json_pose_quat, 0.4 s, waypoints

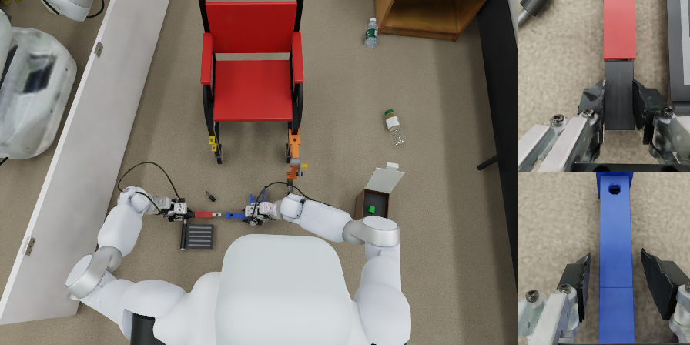R 376 101 12, 4 64 -76, 100 3 8, 41. L 368 324 20, 6 -52 -85, -100 -3 -5, 22. Camera 45 21 1440, 35 2 -94, 6 -100 0
{"right": {"position": [0.376, 0.101, 0.012], "rotation": [0.218, -0.642, -0.685, -0.266], "gripper": 0.041}, "left": {"position": [0.368, 0.324, 0.020], "rotation": [0.169, 0.687, -0.675, 0.212], "gripper": 0.022}}

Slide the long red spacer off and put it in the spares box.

{"right": {"position": [0.374, 0.101, 0.050], "rotation": [0.225, -0.638, -0.685, -0.270], "gripper": 0.042}, "left": {"position": [0.368, 0.323, 0.020], "rotation": [0.168, 0.687, -0.674, 0.212], "gripper": 0.000}}
